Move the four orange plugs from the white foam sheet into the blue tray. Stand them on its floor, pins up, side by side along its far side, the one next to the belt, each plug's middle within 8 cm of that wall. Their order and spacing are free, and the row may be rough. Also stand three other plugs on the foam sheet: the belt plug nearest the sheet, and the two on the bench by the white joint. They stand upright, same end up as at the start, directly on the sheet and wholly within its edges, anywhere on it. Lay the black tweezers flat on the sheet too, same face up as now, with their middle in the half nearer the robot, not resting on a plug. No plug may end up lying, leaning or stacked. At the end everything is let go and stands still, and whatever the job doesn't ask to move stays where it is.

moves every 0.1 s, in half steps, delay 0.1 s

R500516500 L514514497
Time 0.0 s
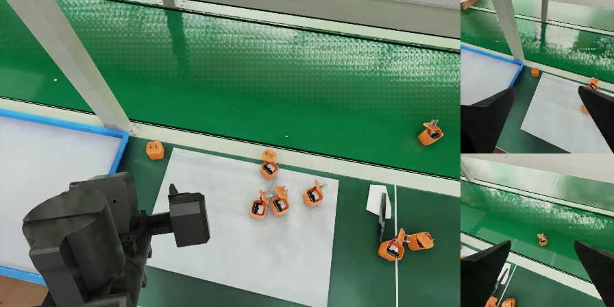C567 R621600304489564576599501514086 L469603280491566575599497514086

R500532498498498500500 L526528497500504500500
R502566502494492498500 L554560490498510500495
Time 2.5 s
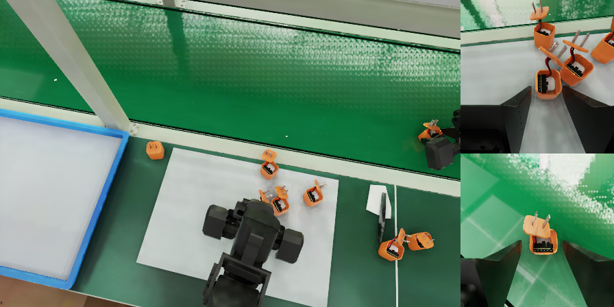C567 R622664332475579555591500541055 L515664286521571567595500470042

R498510506500500500466 L504508508502500500477
R500506504500500500466 L502502504502500500477
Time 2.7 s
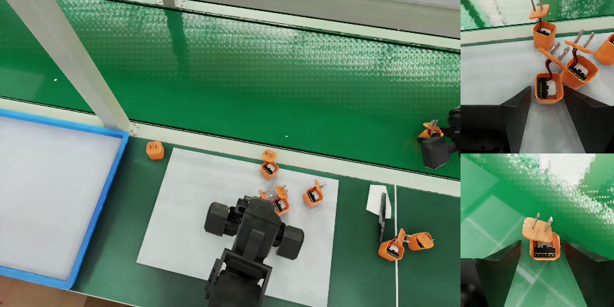C567 R621665333475579555591500541048 L516665288521571567595500470036

R500502500500500500480 L500502502500500500489
R500500500500500500492 L500500502500500500492
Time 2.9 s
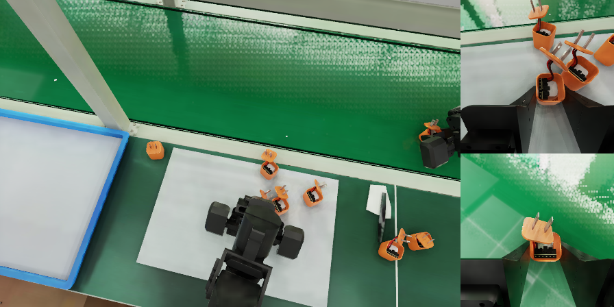C567 R622666333475579555591500541030 L516665288521571567595500470028

R500502500500500500492 L500500500500500500492
R500500500500500500492 L502500500500500500492
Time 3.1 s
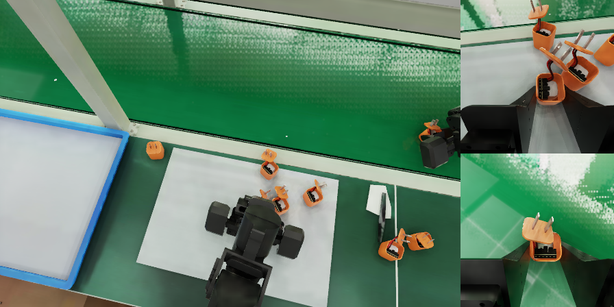C567 R622666333475579556591500541030 L516665288521571567595500470028

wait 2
R502490492500500500471 L498488500500500500473
R505480484 L498476500
